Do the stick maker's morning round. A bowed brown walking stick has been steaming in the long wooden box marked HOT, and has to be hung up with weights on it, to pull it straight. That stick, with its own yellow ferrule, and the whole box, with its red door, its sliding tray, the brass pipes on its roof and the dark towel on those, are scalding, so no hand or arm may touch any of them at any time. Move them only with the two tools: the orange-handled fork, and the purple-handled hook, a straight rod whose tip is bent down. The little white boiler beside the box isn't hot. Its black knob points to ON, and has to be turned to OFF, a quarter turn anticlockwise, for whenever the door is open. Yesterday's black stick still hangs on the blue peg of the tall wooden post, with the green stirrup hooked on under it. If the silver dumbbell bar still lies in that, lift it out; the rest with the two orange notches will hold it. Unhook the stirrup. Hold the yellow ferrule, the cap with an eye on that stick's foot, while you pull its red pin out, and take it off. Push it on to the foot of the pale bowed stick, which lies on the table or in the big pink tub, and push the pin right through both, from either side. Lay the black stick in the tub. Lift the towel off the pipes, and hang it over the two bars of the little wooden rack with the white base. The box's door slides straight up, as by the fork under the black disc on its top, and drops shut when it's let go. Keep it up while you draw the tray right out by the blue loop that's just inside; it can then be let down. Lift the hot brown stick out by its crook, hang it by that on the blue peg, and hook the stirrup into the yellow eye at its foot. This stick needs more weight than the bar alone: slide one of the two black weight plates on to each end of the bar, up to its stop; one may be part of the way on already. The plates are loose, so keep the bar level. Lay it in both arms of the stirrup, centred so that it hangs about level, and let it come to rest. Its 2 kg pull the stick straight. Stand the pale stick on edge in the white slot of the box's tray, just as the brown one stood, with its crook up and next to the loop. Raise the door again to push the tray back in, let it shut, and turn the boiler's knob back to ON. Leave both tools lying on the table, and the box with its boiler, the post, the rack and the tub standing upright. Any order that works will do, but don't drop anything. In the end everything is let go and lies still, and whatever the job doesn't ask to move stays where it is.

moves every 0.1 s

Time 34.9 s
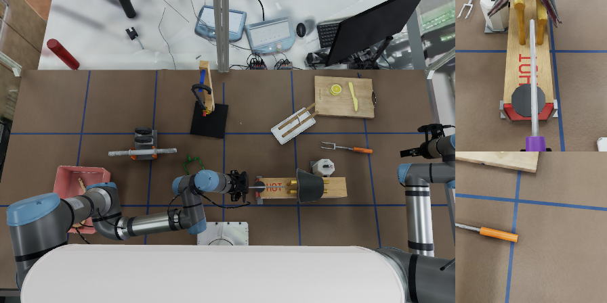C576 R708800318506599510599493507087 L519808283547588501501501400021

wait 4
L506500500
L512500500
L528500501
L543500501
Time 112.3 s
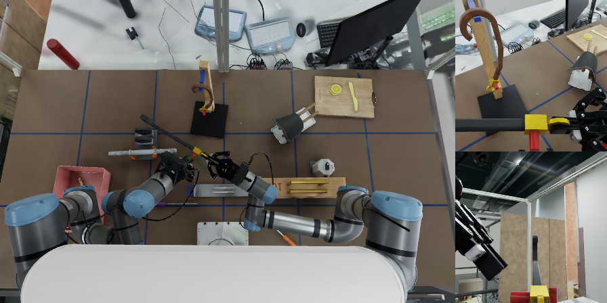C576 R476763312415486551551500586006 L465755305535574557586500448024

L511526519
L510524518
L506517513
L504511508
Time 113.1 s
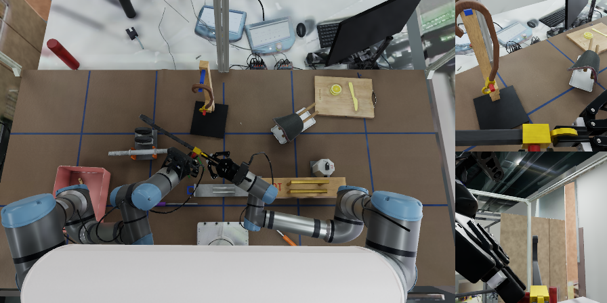C576 R476763312415486551551500586006 L468762310535574557585500447024

L499502501500500500476
hold
L500501500500500500484
L500500500500500501488
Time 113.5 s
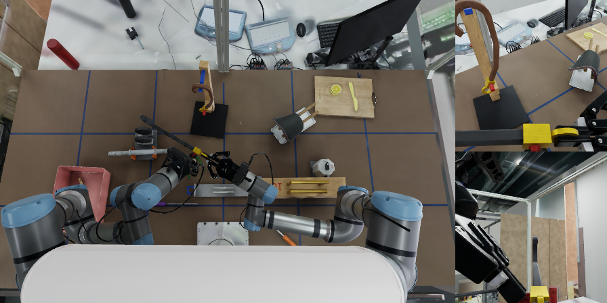C576 R476763312415486551551500586006 L468762310536574557585500447012

L500500500500500501488
L500500500500500501488
hold
hold
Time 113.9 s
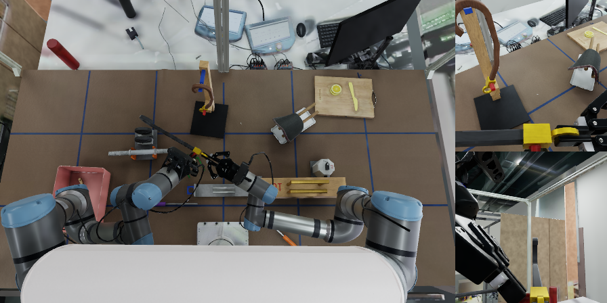C576 R476763312415486551551500586006 L467762310535574557585500447012

hold
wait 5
L498499496
L496499492
L493500487
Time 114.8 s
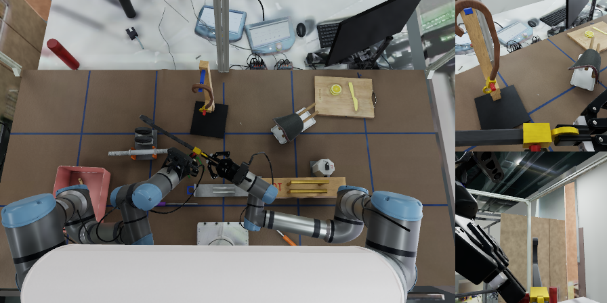C576 R476763312415486551551500586006 L467762310535574557585501447012

L490500483
L486500476
L483500470
L482500470
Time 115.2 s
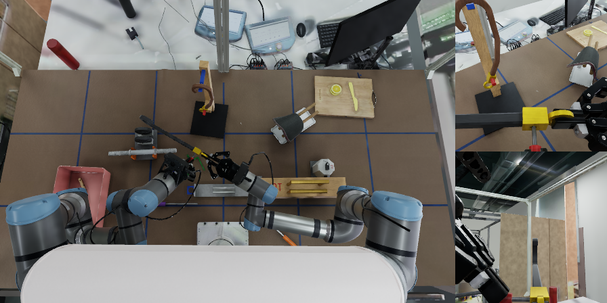C576 R476763312415486551551500586006 L464762305535574557585501447012

L483500471
L487500479
L491500486
L495501492
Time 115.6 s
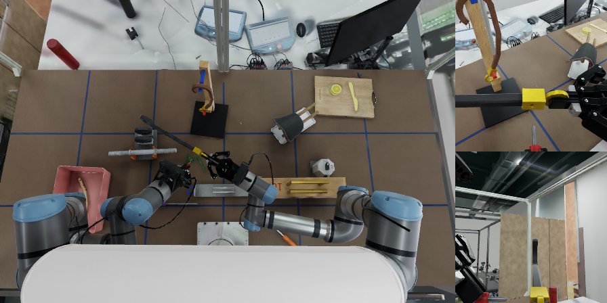C576 R476763312415486551551500586006 L461762299535574557585501447012

L497501496
L498501498
hold
hold
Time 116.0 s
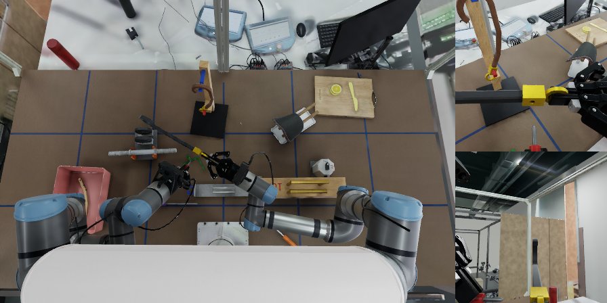C576 R476763312415486551551500586006 L461762298535574557585501447012

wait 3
L496505499
L492509497
L480524493
L469537489
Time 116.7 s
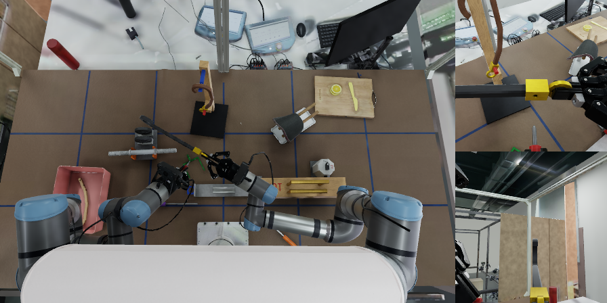C576 R476763312415486551551500586006 L458765298535575557585501447012

L454554484
L442567480
L434579479
L429585479
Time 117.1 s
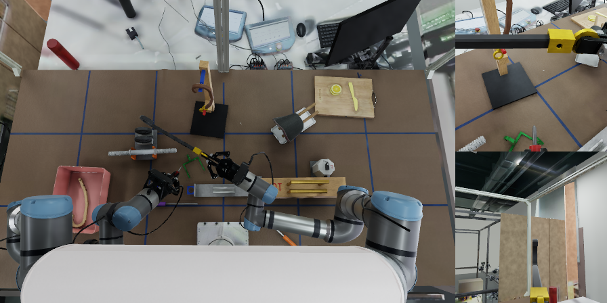C576 R476763312415486551551500586006 L446780294535574557585500447012

R500500500498499501493 L427589483500499500490
R500500500495499502493 L427591487
R500500500489498506493 L427593491
R500500500484497509493 L427595494
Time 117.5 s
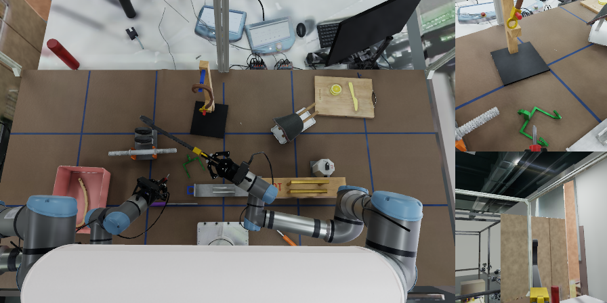C576 R476763312415486550550505586006 L430802290535574557585500448012

R501500500476496514493 L428596496
R501500500470495517493 L428597497
R501500500465494520493 L429597497500499501490
R500500500462494522493 L429597497
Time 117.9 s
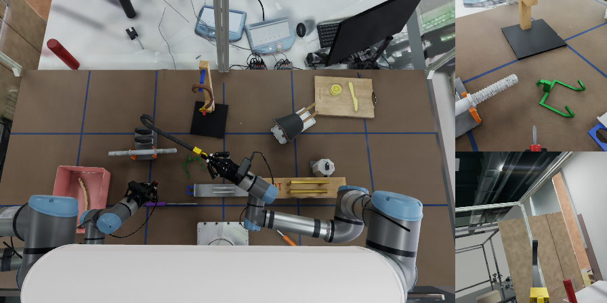C576 R476763312415486550546527585006 L415822290534574557585500448012

R500500500460493523493 L437595498
R500500500458493524493 L444594498
R500500500458493524493 L461586499
R500500500457493524493 L475578499
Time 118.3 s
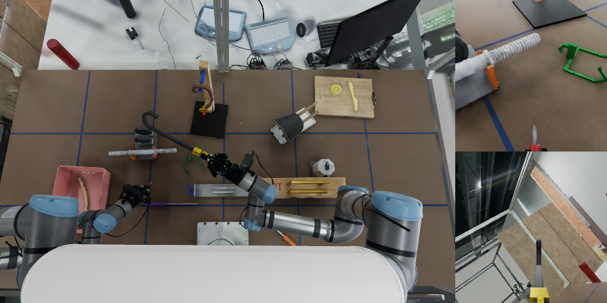C576 R476763312415486550530565569006 L399848289533575557586501449012

R500500500457493524493 L487562499
R500500500457493525493 L494548500
R500500500458493524493 L498531500
R500500500459494524493 L500519500
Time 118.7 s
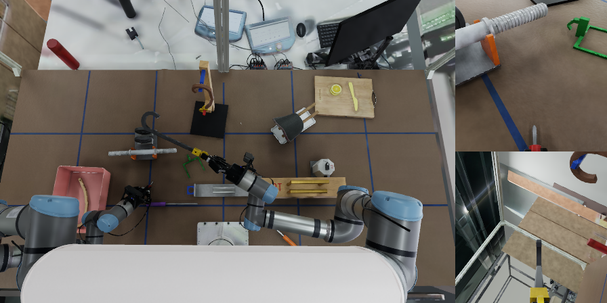C576 R476763312414486550510590542006 L397860289533575557586501449012

R500500500463494522493 L500510500500500499516
R500500501467495519493 L501505500500500499516
R500500500474496515493 L501502499500500499516
R500500500480497511493 L501501499500500500516
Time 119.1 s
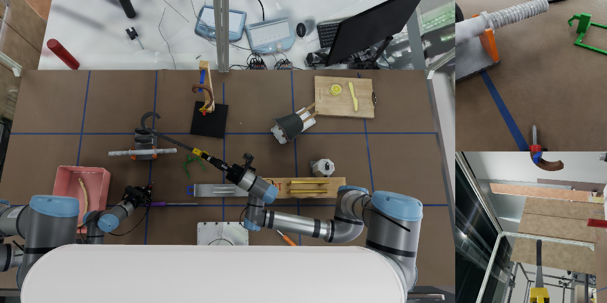C576 R476763312415486550494598518006 L397862289534575557586501449013

R500500500487498507493 L501500499500500500515
R500500500493499504493
R500500500496499502493
hold
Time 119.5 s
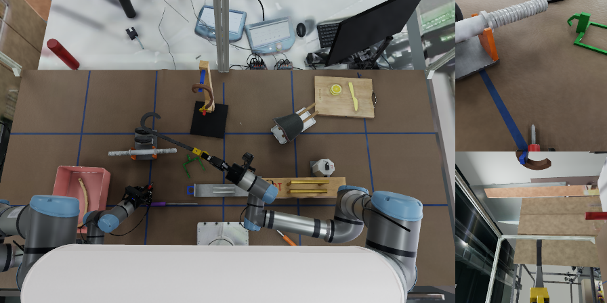C576 R476763312415486550488599507006 L397862289534575557586501449028

hold
hold
hold
hold
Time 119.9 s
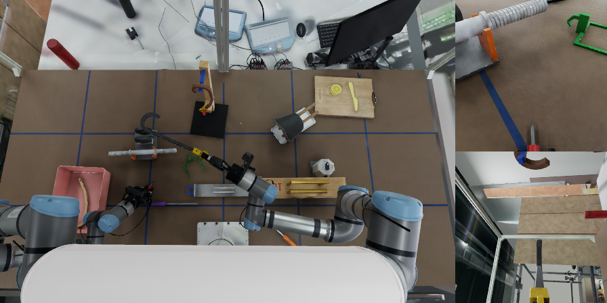C576 R476763312414486550488599506006 L397862289534575557586501449028

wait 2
L499495501
L499489501
L499471500
L498455500
L499433500500499500500
